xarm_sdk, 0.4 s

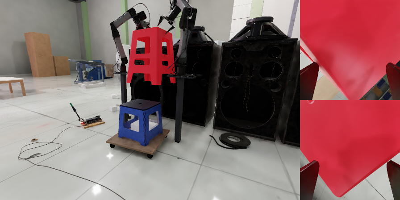R 50 -109 950, -7 68 -73, 39 -65 -65, 87. L 52 106 938, -8 -65 -76, -15 -74 65, 87. Camera -1141 -804 684, 80 55 -24, 57 -82 0
right.set_servo_cartesian([50.0, -109.1, 950.4, -138.3, -13.0, 19.8])
right.set_gripper_position(850)
left.set_servo_cartesian([52.5, 106.3, 938.2, 139.1, -2.4, -9.7])
left.set_gripper_position(850)

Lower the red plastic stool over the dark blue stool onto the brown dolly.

right.set_servo_cartesian([30.2, -86.6, 966.3, -137.5, -12.7, 17.9])
left.set_servo_cartesian([35.5, 84.5, 959.1, 138.6, -3.7, -5.7])
